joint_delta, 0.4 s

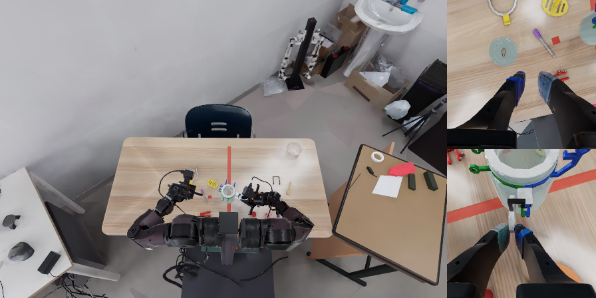R joints 20 39 -54 72 18 37 9, 262 -66 61, 22 73 -64, 95 -30 -1, 5. L joints -9 -59 19 120 -54 19 67, 261 194 185, 41 -12 -91, -27 -96 1, 14. Camera -195 22 1337, 51 1 -86, 2 -100 0

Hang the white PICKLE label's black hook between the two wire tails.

R519496461471494485537495 L500500500500500500500499
